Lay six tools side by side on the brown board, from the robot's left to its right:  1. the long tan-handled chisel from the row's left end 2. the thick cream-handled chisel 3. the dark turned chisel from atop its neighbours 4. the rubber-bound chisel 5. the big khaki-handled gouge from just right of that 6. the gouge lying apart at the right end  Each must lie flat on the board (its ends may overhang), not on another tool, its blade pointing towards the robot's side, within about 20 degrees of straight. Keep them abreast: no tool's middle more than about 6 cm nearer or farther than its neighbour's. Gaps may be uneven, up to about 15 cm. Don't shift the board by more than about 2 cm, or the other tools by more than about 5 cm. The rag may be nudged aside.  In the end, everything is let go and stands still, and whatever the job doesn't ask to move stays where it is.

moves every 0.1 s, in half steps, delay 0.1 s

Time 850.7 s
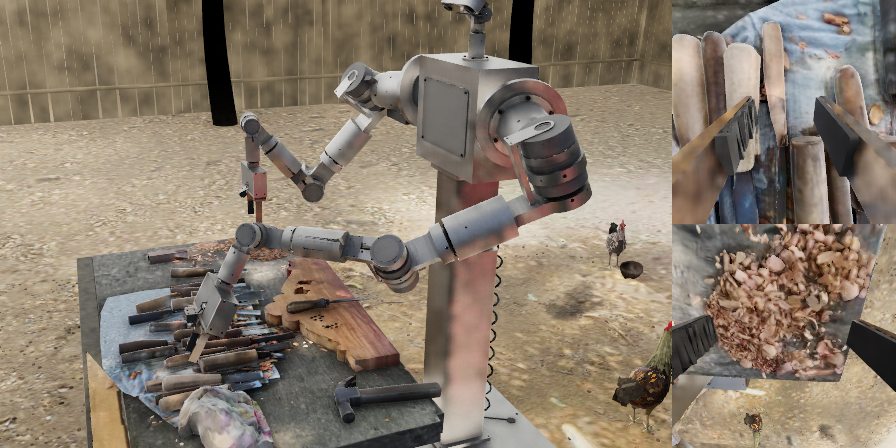C520 R434704811500600497465503594096e482687837 L417714606456588482466503594041e528650599

L478492441502494505500e493486483
L493496478e498492495
L499498497
hold
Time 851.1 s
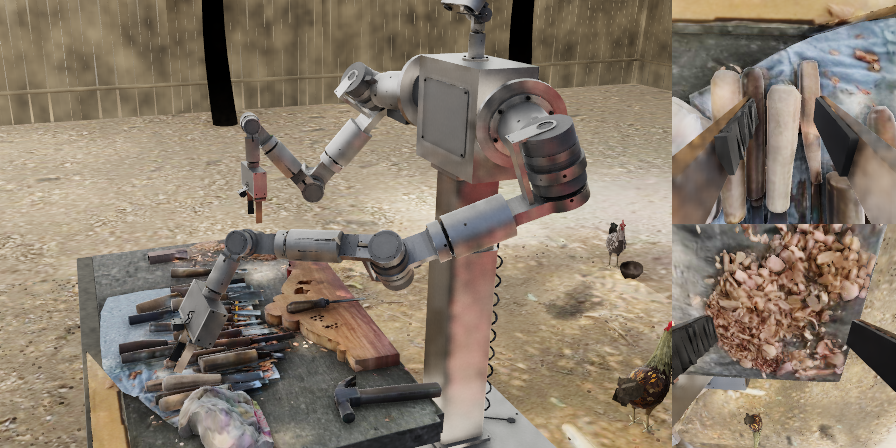C520 R434704811500600497465503594096e482687837 L411712592454587482463500593041e526646596

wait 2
L497512497
L494522494500498500500
L497514497
L500514500
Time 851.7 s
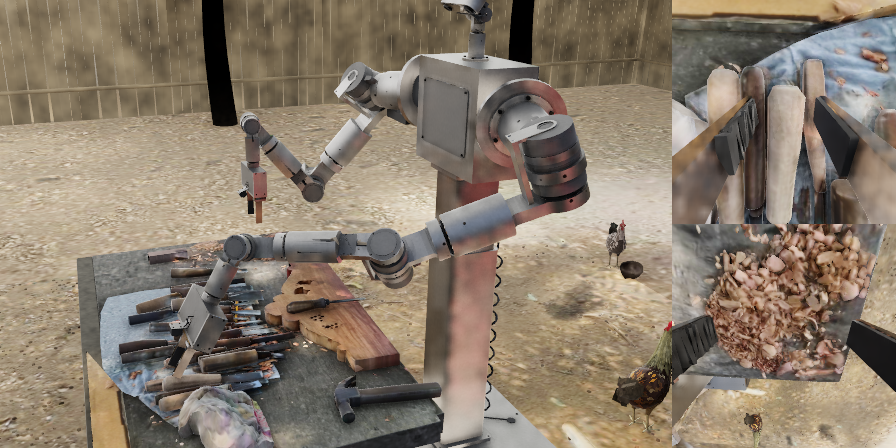C520 R434704811500600497465503594096e482687837 L410715591454587481462500593041e526646597

L500520500
L501522503
L501520503
L500516500
